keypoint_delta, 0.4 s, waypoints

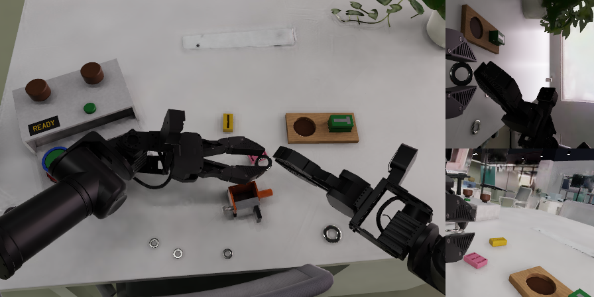R 120 676 341, -72 24 65, 34 94 3, 16. L 72 681 334, 96 26 8, 8 0 -100, 35. Camera 767, 0 88 47, 100 0 0

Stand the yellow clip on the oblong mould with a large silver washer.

R490505497501505501498497500 L501498501497500535502500465
